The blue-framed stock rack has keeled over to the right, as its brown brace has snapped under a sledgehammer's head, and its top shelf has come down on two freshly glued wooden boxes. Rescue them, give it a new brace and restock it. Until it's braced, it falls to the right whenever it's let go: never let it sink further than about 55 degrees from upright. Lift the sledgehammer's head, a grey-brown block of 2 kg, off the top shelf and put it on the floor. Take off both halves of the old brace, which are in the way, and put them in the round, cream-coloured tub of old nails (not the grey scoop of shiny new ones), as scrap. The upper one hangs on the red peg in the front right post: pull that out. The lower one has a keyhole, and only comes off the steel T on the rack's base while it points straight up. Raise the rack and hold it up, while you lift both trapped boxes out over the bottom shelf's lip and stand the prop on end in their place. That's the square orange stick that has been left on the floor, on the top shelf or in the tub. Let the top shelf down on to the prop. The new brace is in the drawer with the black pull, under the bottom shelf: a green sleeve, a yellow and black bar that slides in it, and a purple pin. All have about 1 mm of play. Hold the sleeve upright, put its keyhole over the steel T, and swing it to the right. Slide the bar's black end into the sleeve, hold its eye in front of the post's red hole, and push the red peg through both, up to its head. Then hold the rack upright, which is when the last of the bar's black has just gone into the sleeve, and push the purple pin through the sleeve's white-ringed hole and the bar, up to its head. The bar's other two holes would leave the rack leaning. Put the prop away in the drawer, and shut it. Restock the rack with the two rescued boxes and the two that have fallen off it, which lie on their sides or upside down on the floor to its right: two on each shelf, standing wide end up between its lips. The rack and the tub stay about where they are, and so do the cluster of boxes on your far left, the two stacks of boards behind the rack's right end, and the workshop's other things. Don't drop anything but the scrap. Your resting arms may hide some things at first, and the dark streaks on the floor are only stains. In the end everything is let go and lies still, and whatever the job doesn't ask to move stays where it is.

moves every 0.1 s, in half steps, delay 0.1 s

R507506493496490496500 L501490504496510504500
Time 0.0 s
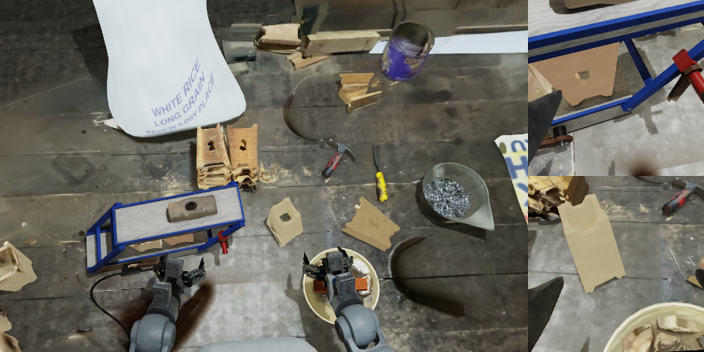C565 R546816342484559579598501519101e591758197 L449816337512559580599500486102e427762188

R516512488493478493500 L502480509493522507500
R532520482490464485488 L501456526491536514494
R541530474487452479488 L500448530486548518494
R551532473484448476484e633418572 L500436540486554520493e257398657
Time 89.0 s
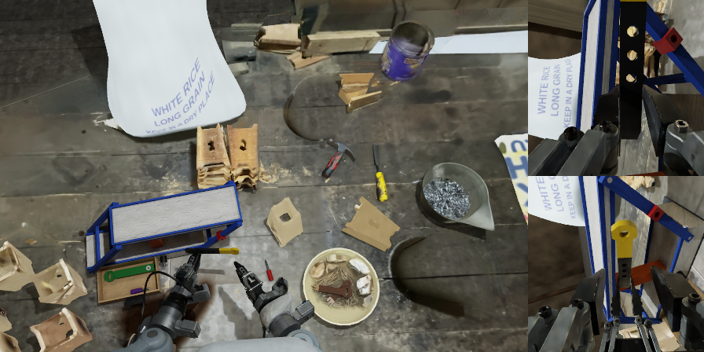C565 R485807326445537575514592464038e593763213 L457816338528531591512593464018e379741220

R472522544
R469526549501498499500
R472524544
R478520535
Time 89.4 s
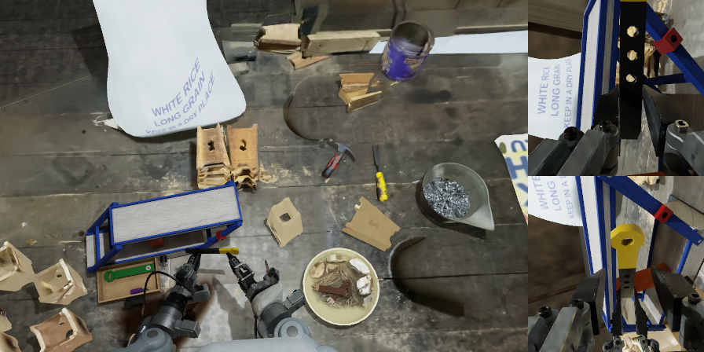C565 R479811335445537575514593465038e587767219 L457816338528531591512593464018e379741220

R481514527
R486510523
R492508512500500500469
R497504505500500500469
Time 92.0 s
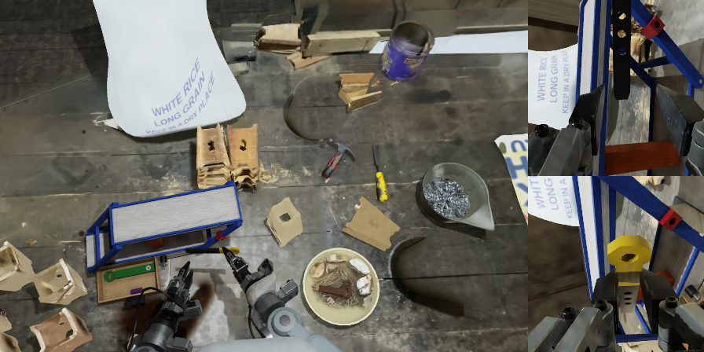C565 R477814341443535574518593469018e585769226 L450814326523538590510591459040e373731216

R521542535527476473490 L436550509466480519500
R527550543530474471490 L422554521462476523500e506516510
R527552540530474471490 L413560526459472526500e514532522
R526546536524478473490 L410562529459470526494
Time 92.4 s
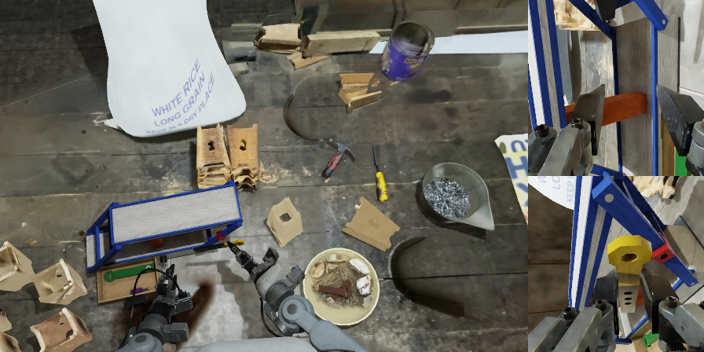C565 R481821349436531570539592495018e590768236 L433828326500565576505576435040e376735217

R521542530518480478490 L409562530457472527494
R514528522514486485490 L387578517450464528494e621632483
R512522516511490488490 L374586518447460531500e611616544
R502512506506494495490 L380582521449460529500e591592593
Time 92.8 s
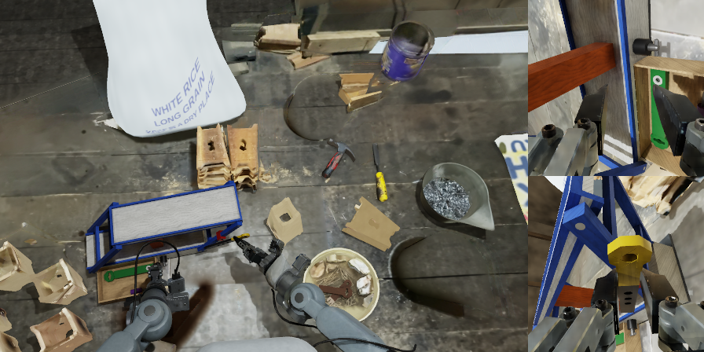C565 R484826354432531567550586510018e593766243 L416841330474582551505554416034e391752219

R501506501 L396572525453466525500e569562620
R500504497 L421556522465476521500
L438548515471480518500
L456536507479486513500e549524558
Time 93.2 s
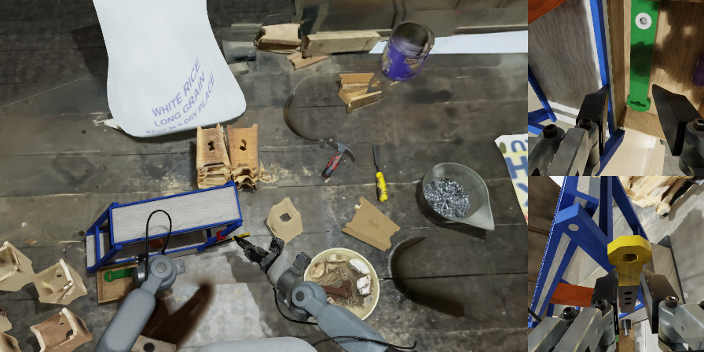C565 R484827354432531566550586511018e593766244 L399853334453586520516530406034e404763236

L468524507485490508500e550524533
L486516493491494502500
L494504500
hold
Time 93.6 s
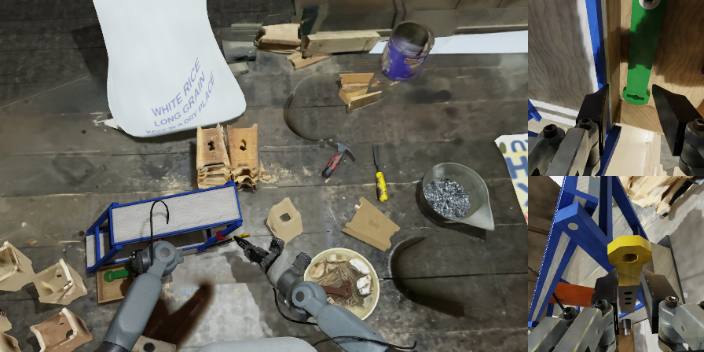C565 R484827354432531566550586511018e593766244 L395856334449585513518525405034e410766243

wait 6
L489522496
L479544494
L471556485e537518491
L471556485e546522491
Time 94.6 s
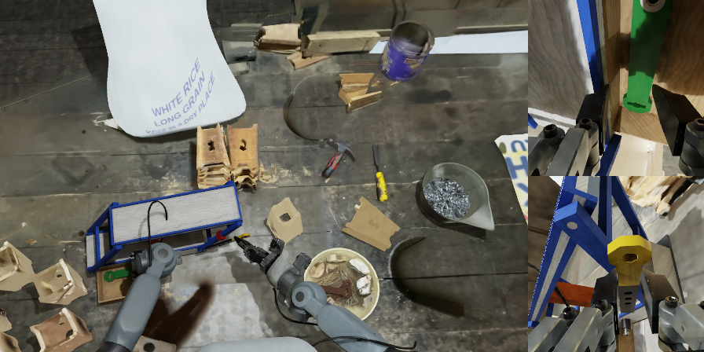C565 R484827354432531566550586511018e593766244 L392862335449585514517526405034e412767242

L478546485
L479532489
L491518487490498498500
L501508483483498496500e520506517
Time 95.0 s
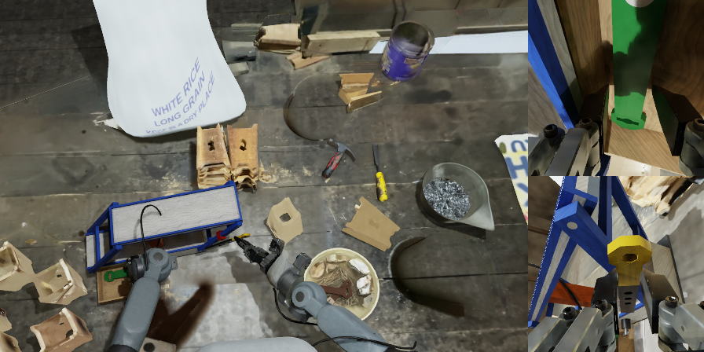C565 R484827354432531566550586511018e593766244 L389870331450586510519522404034e417770242

L504500489483500496495e521504521
L507504481482498495495
L500502482480498496500
L501502486482500497500
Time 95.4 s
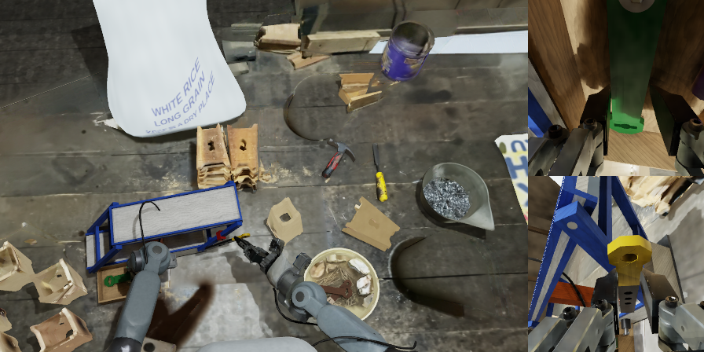C565 R484827354432531566550586511018e593766244 L390870328452588498520508402030e419770246

L502502493490500498482
L501502499497500500482
L501500499500500500486
L501500499500500500486
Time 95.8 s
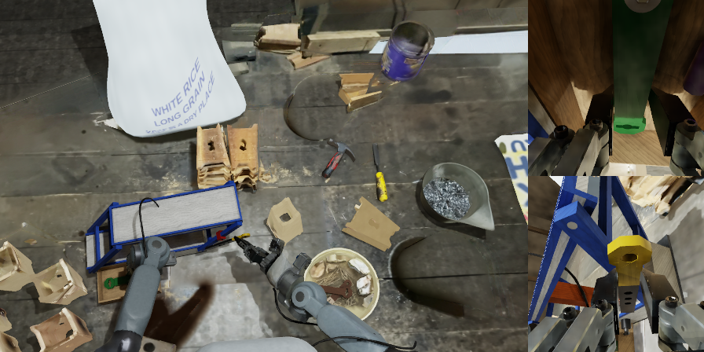C565 R484827354432531566550586511018e593766244 L390870327453588494520504402025e419769249

L501500499500500500486
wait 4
L500478500
L500458500
L498442507
L501438507
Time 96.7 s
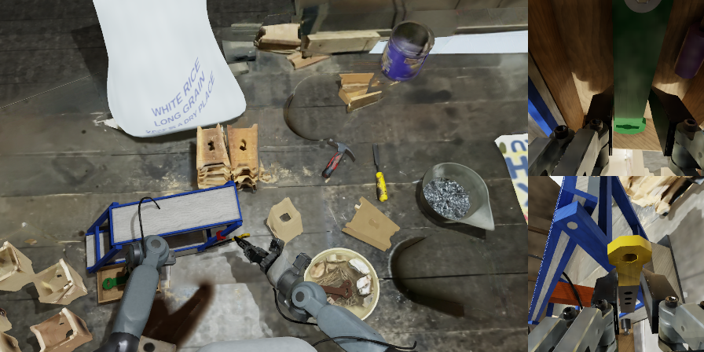C565 R484827354432531566550586511018e593766244 L390863326453588493520503402025e416769246

L508444503506506489490
L516454500512508481490
L522456491522510467490
L536456489528512456490
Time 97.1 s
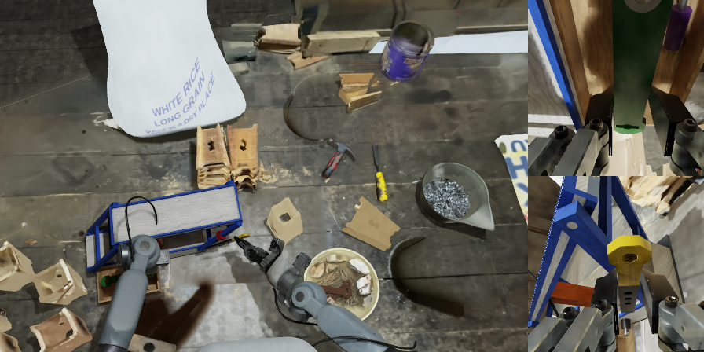C565 R484827354432531566550586511018e593766244 L395855326467594503516508402025e410767236

L531452486534506454490
L535452488536502450490
L531456486535496453490e488476396
L523460490535490455490e504480405
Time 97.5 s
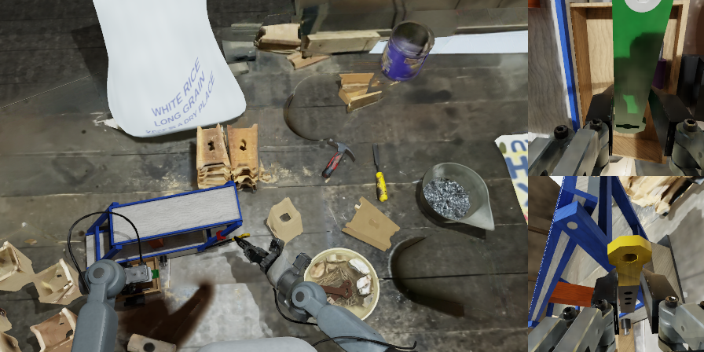C565 R484827354432531566550586511018e593766244 L404846324503596528521527406025e408764215

L526470490534484457490
L523474493534476457490
L523480496531472457490
L520484498529468458490
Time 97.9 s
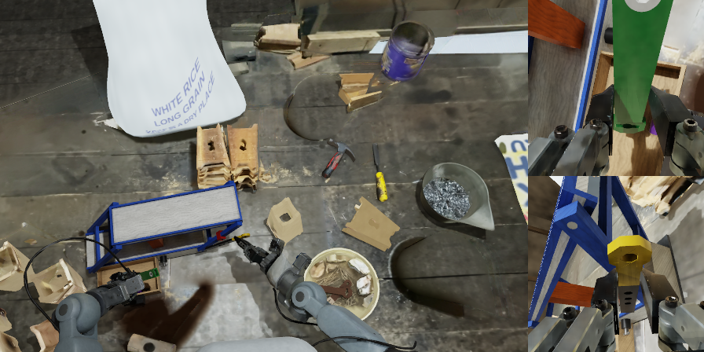C565 R484827354432531566550586511018e593766244 L411840324527581553544538419025e416763200

L520490504526462461490
L520496504525460462490
L519498510522456465490e564502467
L516502512518452466490e554496468
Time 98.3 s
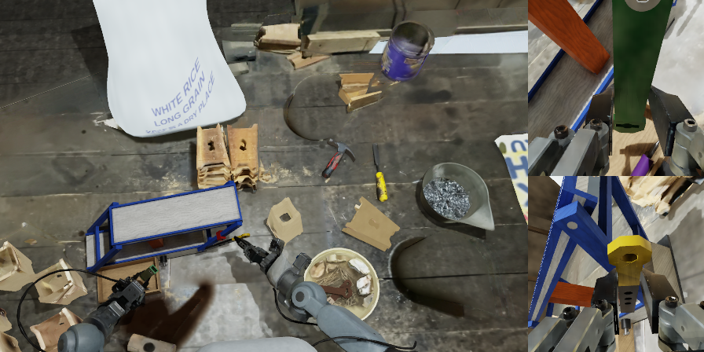C565 R484827354432531566550586511018e593766244 L416836327526557578579533449025e434766192

L522506513515452468490
L526508514512450468490
L523508520509448471490e576502492
L517506525506446473490e560498495
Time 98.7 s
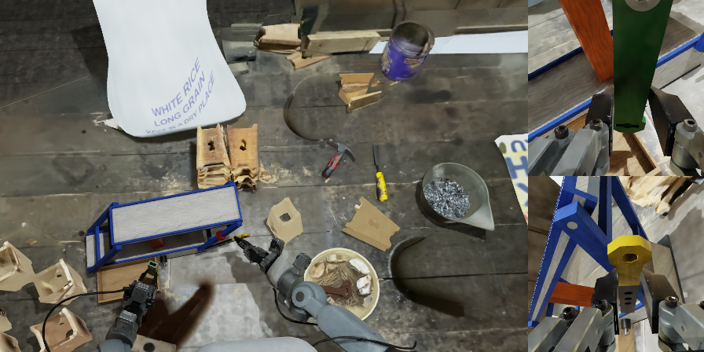C565 R484827354432531566550586511018e593766244 L420837331509547588596518481025e447766189

L524508521503450476490
L524506521500452476490
L519512518500466484490e491502502
L517518517499478490490e485506510
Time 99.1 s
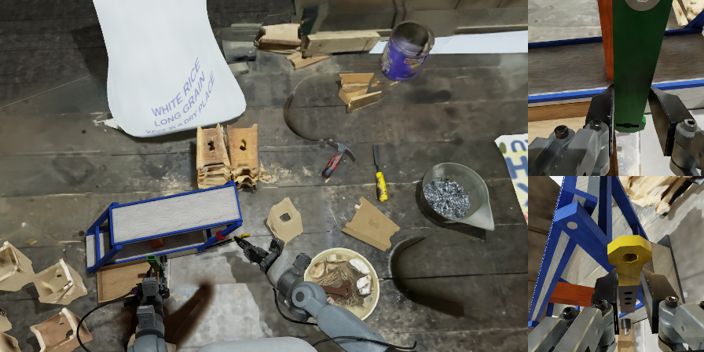C565 R484827354432531566550586511018e593766244 L423839335486547587599503515025e453766190

L508536512499490496490
L502546511
L493544507e456510517
L493536504e445506514
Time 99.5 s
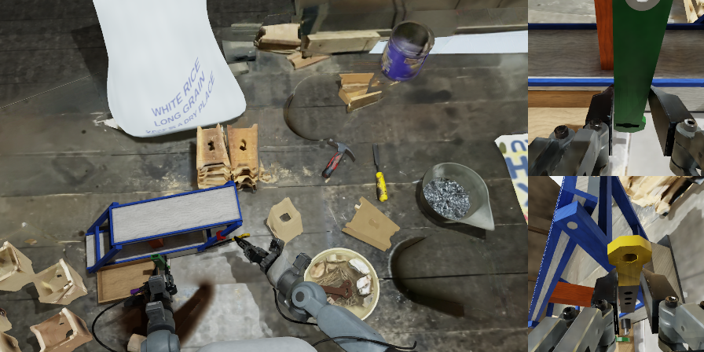C565 R484827354432531566550586511018e593766244 L423847337483548586598500520025e450768192

L500518503
L504508502
L498498504
L497498505
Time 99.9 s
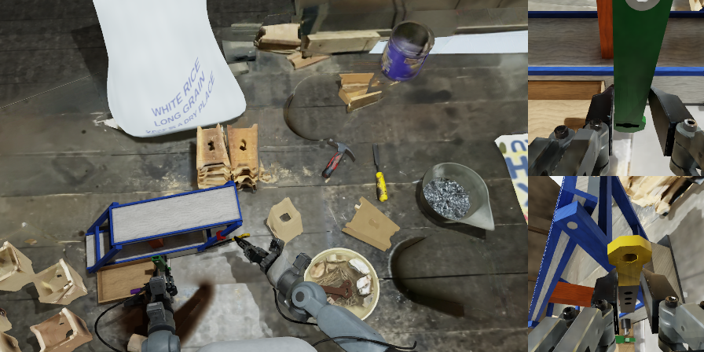C565 R484827354432531566550586511018e593766244 L423850337483548586598501519025e445768193

L497496505
L497496503
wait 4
L498500504
L495500507499498499490
L497502508e460500506
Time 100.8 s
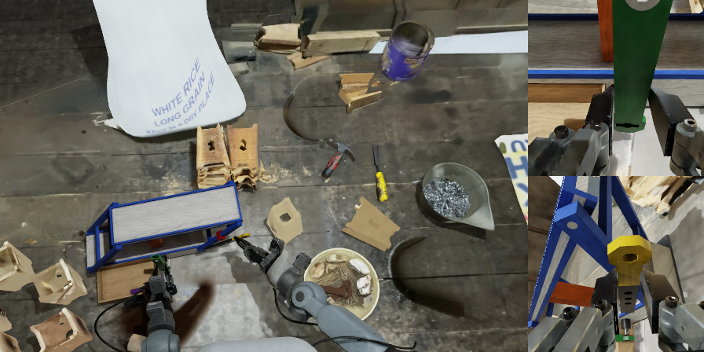C565 R484827354432531566550586511018e593766244 L422849338483548586598501519025e443768194

L498500507e446498505
L505500509
L508502509
L502502511e461498510
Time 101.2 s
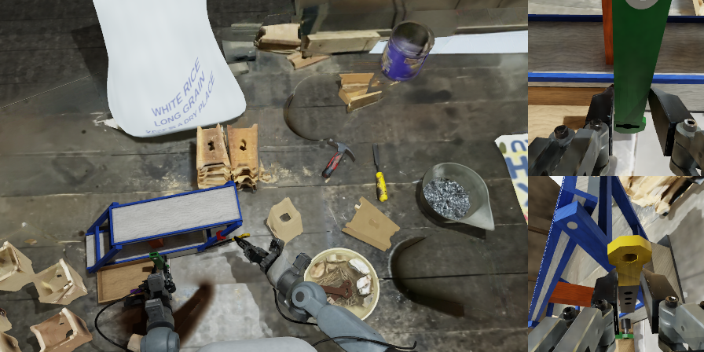C565 R484827354432531566550586511018e593766244 L422849339482548586598500520025e436768195

L501502510e450496513
L501500513
L500500516
L499502511
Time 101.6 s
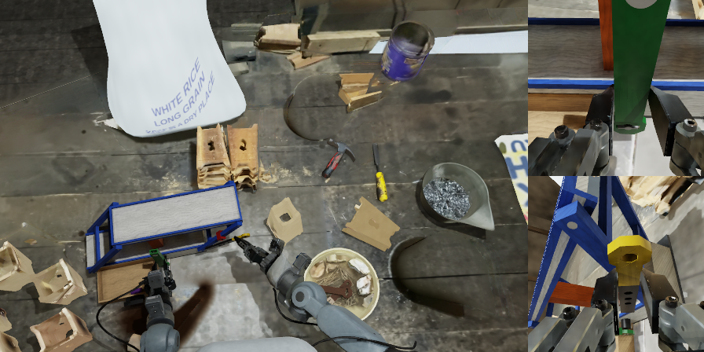C565 R484827354432531566550586511018e593766244 L422849342482548586598500520025e431768197

L501502504e484498506
Le484498503
hold
hold
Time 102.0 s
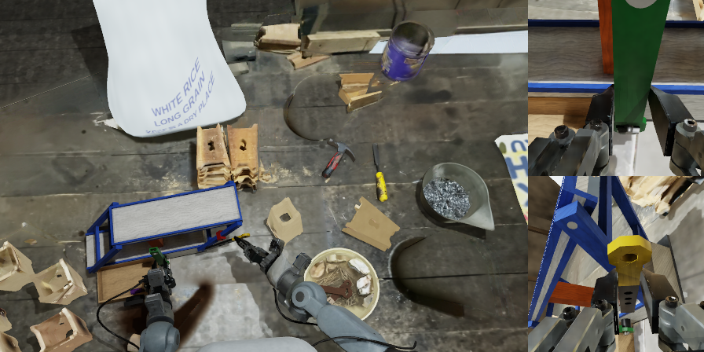C565 R484827354432531566550586511018e593766244 L421849342482548586598500520025e430768198

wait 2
L507500499499500514490
L513500499500500527490
L518504503498498537490
L521506503495498542490e497512532
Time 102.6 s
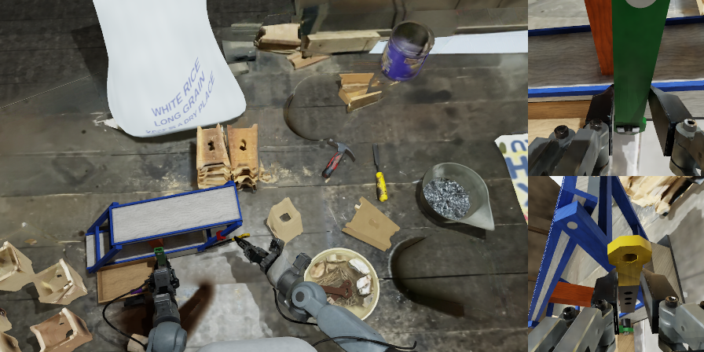C565 R484827354432531566550586511018e593766244 L424850342474545585596518520025e431769201

L522508504493500544490e490512541
L522510504493502546490
L521512503493500546490
L521514503492500545490
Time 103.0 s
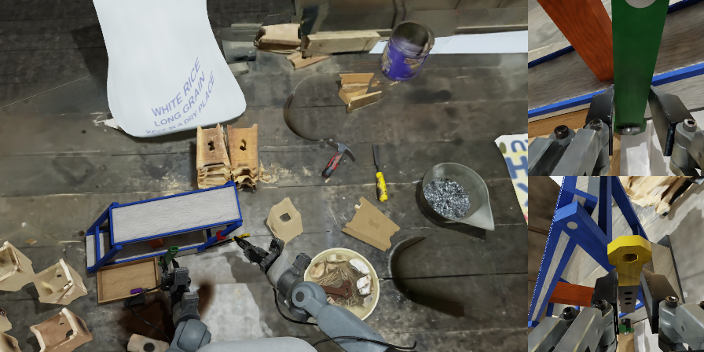C565 R484827354432531566550586511018e593766244 L429852343458537583583553518025e434772210

L518516503490502546490e508514557
L517518504490502546490e505514565
L517520504491502548490
L515520502493502546490
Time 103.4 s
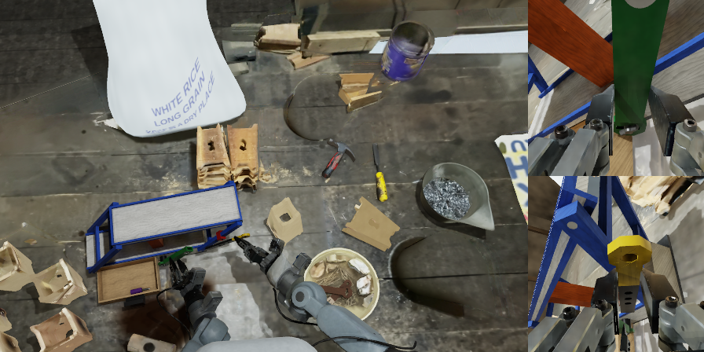C565 R484827354432531566550586511018e593766244 L432855344449528581564576514025e438775219

L510518502494502535490
L506514500494502527490e509504546
L503508500496500514490e497502530
L501504501
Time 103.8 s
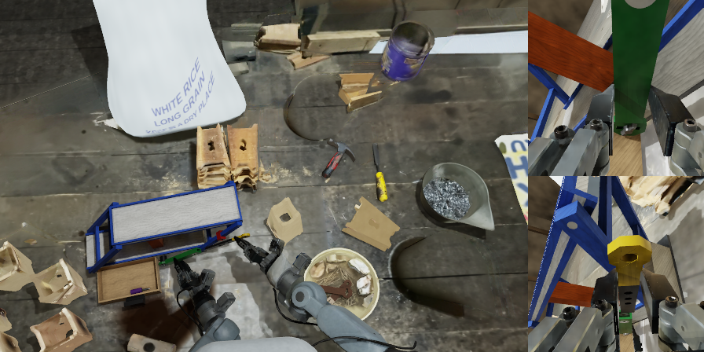C565 R484827354432531566550586511018e593766244 L433857344445520581548587511025e442776227

hold
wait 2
R499498501
L499500499500502500490
L500500497501504501490
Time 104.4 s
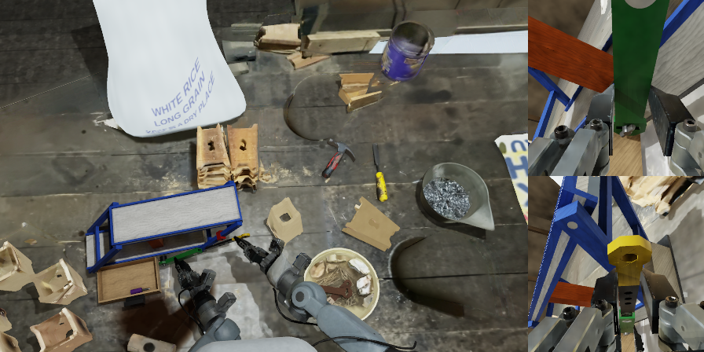C565 R484827354432531566550586511018e593766244 L433857344445520581548587511025e441776229

L499500496
Le483498507
Le483498507
hold
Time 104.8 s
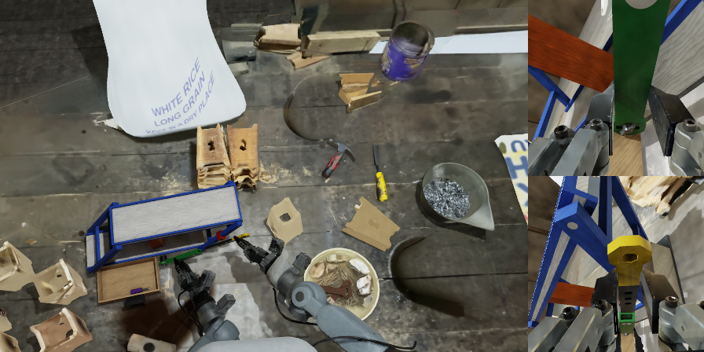C565 R484827354432531566550586511018e593766244 L433857344446519582548587511025e440776229

hold
hold
hold
hold
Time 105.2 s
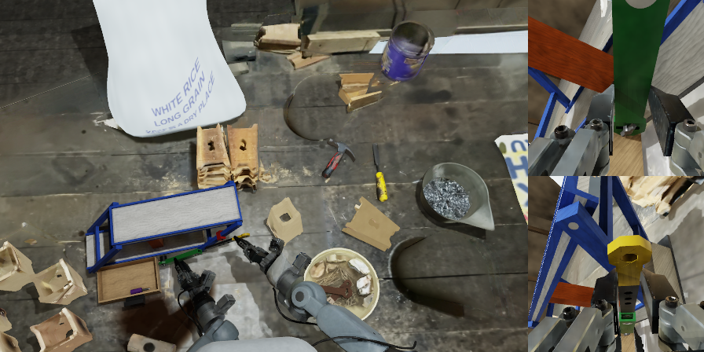C565 R484827354432531566550586511018e593766244 L433857343446519582548587511025e439776229

hold
hold
hold
R490506498
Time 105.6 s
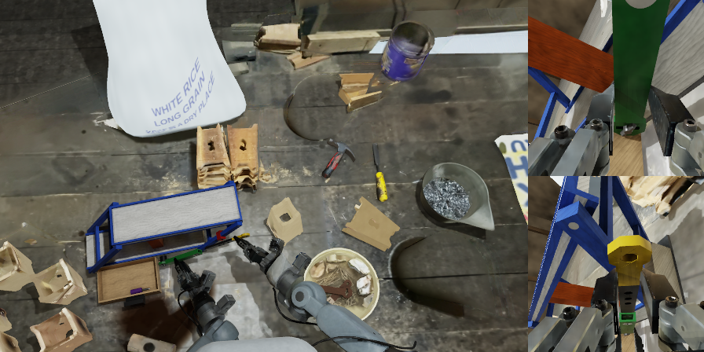C565 R484827354432531566550586511018e592767244 L433857343447519582548587511025e439776229

R480514496
R479516494
R485516495
R487512498
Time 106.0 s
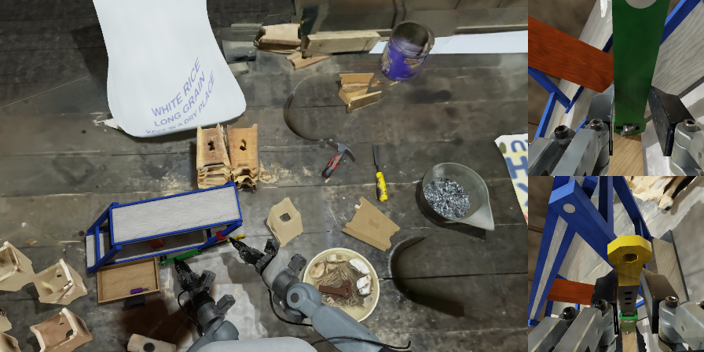C565 R480829353432531566550586511018e589768245 L433857343447519582548587511025e439776229

R490510498
R492508499
R490508498
R489510496
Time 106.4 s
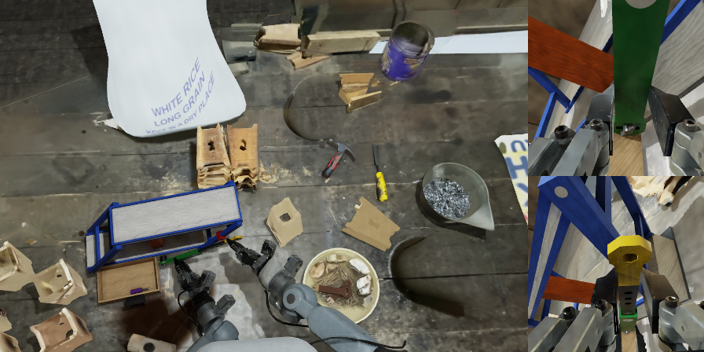C565 R477830353432531566550586511018e587769245 L433857343447519582548587511025e439776229

R490510498
R482514497
R472518495
R465522494
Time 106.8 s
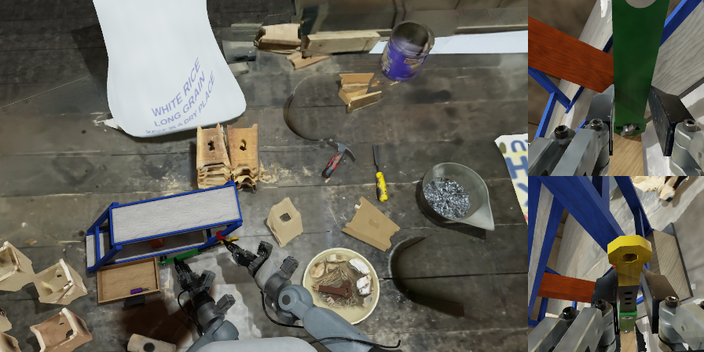C565 R473833352432531566550586511018e583770246 L433857344447519582548587511025e439776229

R464522492
R471520494
R476516494
R480512496
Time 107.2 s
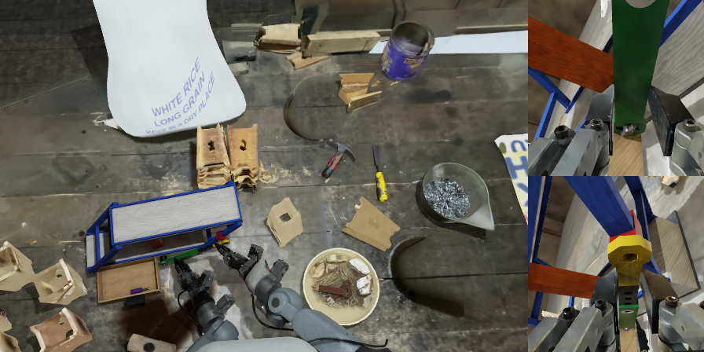C565 R467837351432531566550586511018e578772247 L433857344447519582548587511025e439776229

R483512496
R490506498
hold
hold
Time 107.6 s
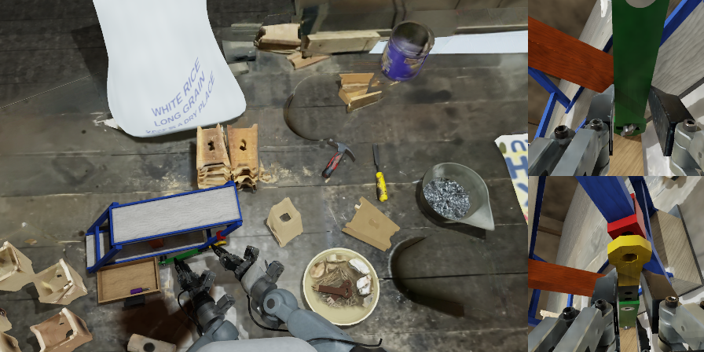C565 R465838351432531566550586511018e576772247 L433857344447519582548587511025e439776229

hold
R500500500500500500519
R500500500500500500519
R500500500500500500515
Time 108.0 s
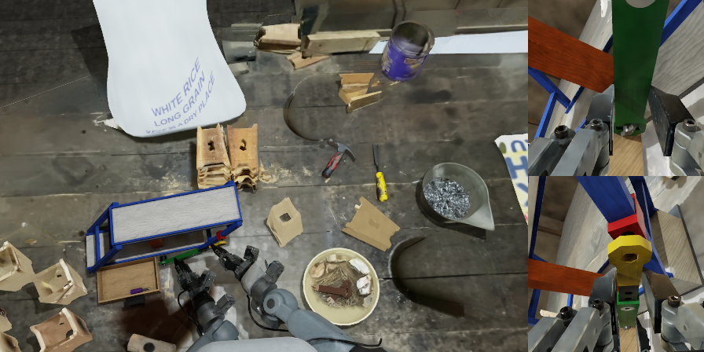C565 R465838351432531566550586511032e576772247 L433857344447519582548587511025e439776229

hold
hold
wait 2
R517494483
R533486468
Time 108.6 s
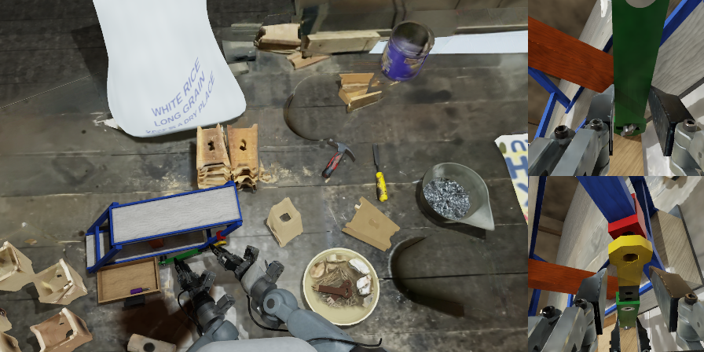C565 R466837350432531566550586511035e578772246 L433857344447519582548587511025e439776229

R548488455499500496500
R551486455499500493500
R555502457504498480500
R558518460506496468500
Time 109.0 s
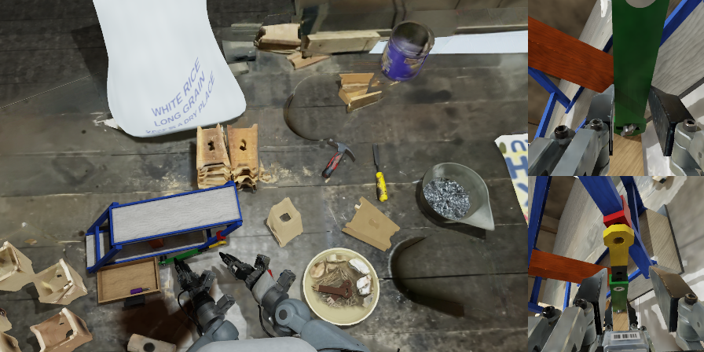C565 R477836342434536566557581512035e588768241 L433857344447519582548587511025e439776229

R568538456507494454500
R576546454509494444500
R579550451509494441500
R577550448511494443500
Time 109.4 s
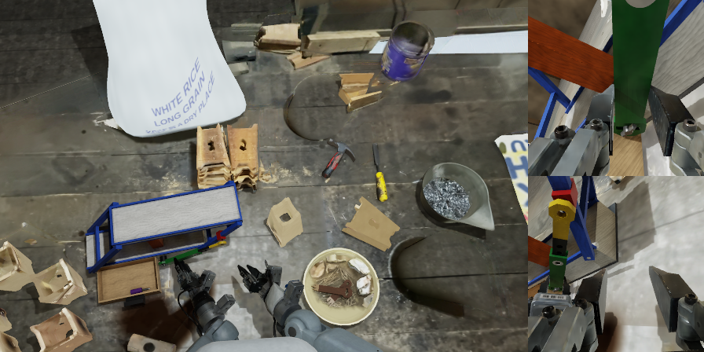C565 R493845333450555567583552519035e597764238 L433857344447519582548587511025e439776229

R575552449509494444500e515492478
R575554449506494444500e507496478
R566544457506496452500
R555536465505496461500
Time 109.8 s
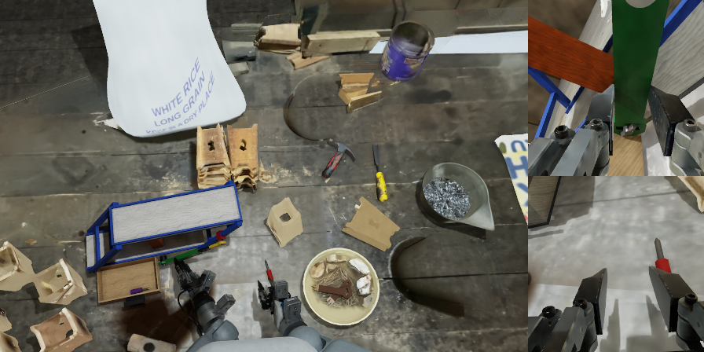C565 R508855325472565570596514525035e600763236 L433857344447519582548587511025e439776229

R538530474505496472500
R528524480501498480500
R516514488499500490500
R506506495
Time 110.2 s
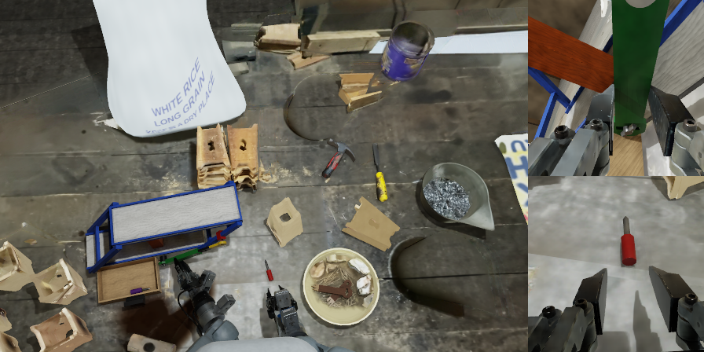C565 R513859321480568571596499527035e600763235 L433857344447519582548587511025e439776229

R503502497
R503502497
R503502497
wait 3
R498512515
R494522529 L501500501499498499490
R490532546
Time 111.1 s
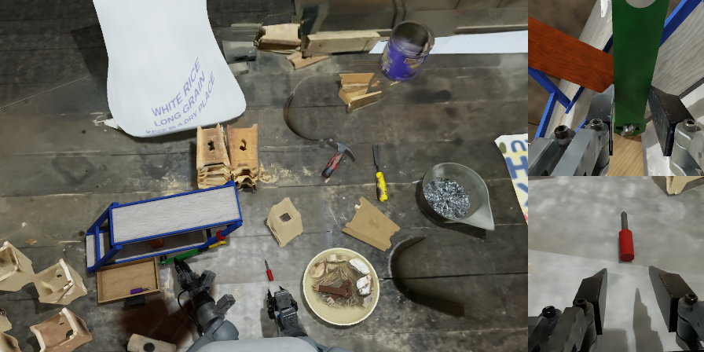C565 R513862323481568571596499527035e597764236 L433857344446520582548587510025e439776229

R491540553 L500500503499496499490
R494538548 Le493500514
R496532538 Le489498515
R497526527
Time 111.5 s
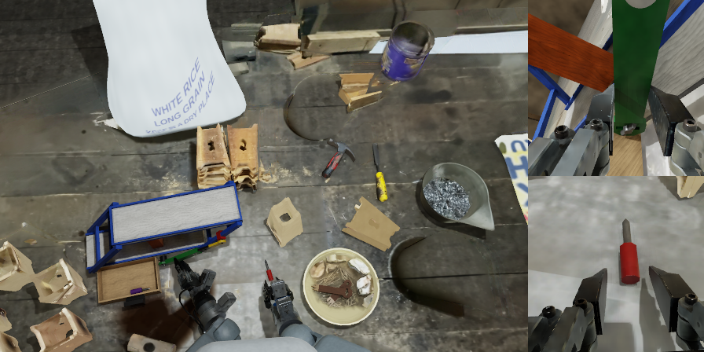C565 R511869332481568571596499527035e592767241 L433857344445520581548587511025e439776230

R497520524
R499512514500500500471
R499502508500500500471
R500498503500500500481
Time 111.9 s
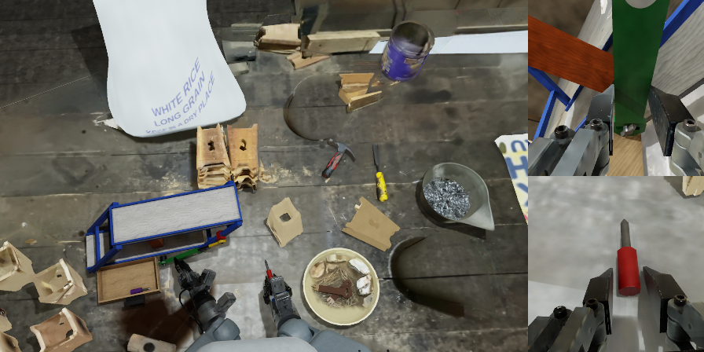C565 R510872334481568571596499527015e589768243 L433857344445520581548587511025e438776231

R498498504500500500492
R497498503501500501492
R497498503501500501492
hold
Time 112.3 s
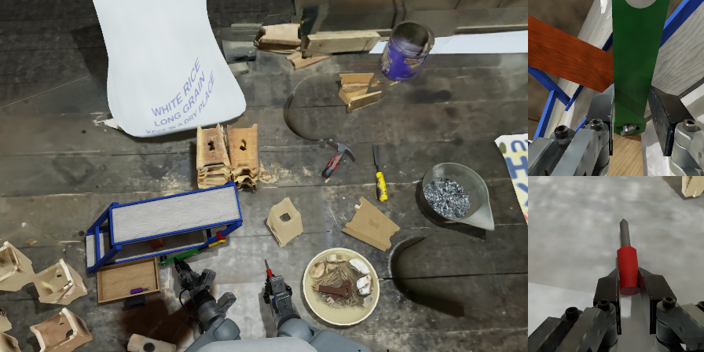C565 R510871334481568571596499527015e589768243 L433857344445520581548587511025e438776231

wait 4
R501480501
R500458500
R494442502498502504490
R483436502498502507490
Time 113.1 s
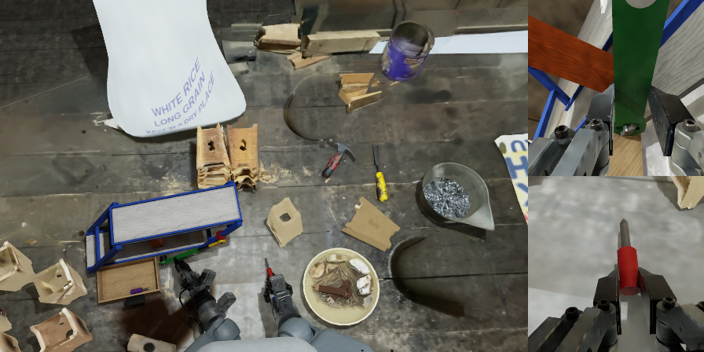C565 R510865335480568571596499527015e592767243 L433857344445520581548587511025e438776231

R461430510500504518490
R443428511500504527490
R426420510499506535490
R413414507497508542490e485510474
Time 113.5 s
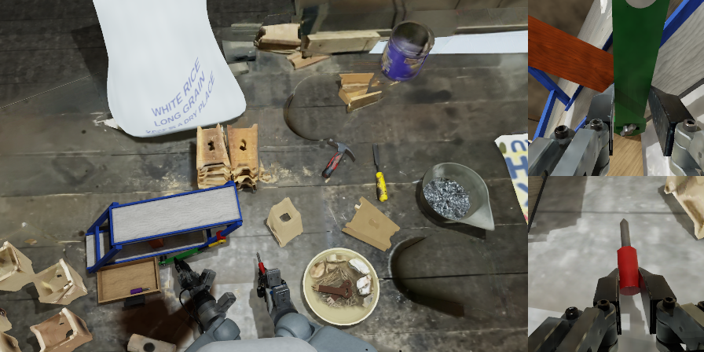C565 R500851337471564571596516524015e593767241 L433857344445520581548587511025e438776231

R408420496497510545490e475514463
R413430483499510547490
R429454474498508540490
R442468474497508532490
